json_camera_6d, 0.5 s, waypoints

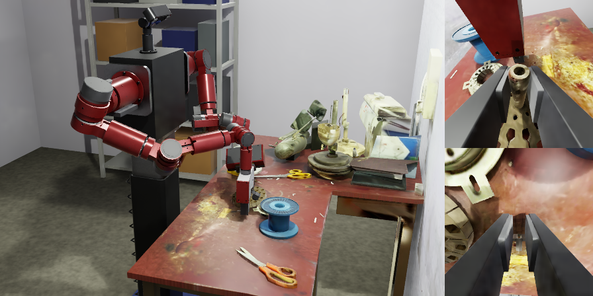R 83 227 1797, 0 94 34, -18 33 -93, 13. L 89 121 1887, -3 79 -61, -97 13 21, 17. Camera 860, 0 -94 -34
{"right": {"position": [0.083, 0.227, 1.797], "rotation": [0.984, 0.064, -0.169, -0.180, 0.332, -0.926], "gripper": 0.013}, "left": {"position": [0.089, 0.121, 1.887], "rotation": [-0.242, -0.602, -0.761, -0.970, 0.125, 0.209], "gripper": 0.017}}

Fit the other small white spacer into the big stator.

{"right": {"position": [0.083, 0.219, 1.794], "rotation": [0.984, 0.061, -0.170, -0.181, 0.333, -0.925], "gripper": 0.009}, "left": {"position": [0.089, 0.121, 1.887], "rotation": [-0.242, -0.601, -0.761, -0.970, 0.126, 0.208], "gripper": 0.007}}
